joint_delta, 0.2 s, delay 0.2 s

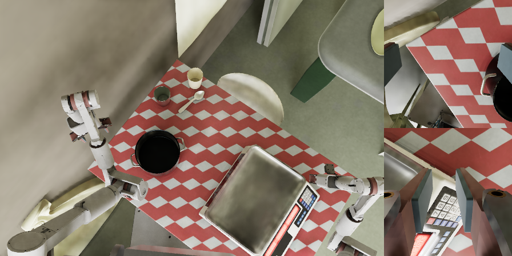R joints 122 -65 -75 -120 37 142 5, 356 -434 157, 21 7 -98, 3 -100 -6, 21. L joints -124 -112 90 -116 37 148 -12, 431 365 195, -1 1 -100, 52 -86 -1, 78. Camera 130 -9 1406, 29 3 -96, 10 -100 0

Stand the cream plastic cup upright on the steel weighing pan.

R421547600508619518461479 L520491584528374428481500
